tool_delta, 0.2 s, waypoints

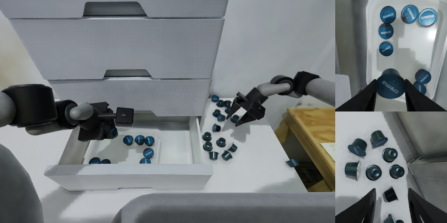R 242 461 402, -54 82 -22, -80 -41 45, 40. L -174 404 308, 20 93 32, 3 32 -95, 36. Base. Camera 589, 0 72 70, 100 0 0

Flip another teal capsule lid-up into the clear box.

R485503503508490490501 L479496507503489502497 B500500500
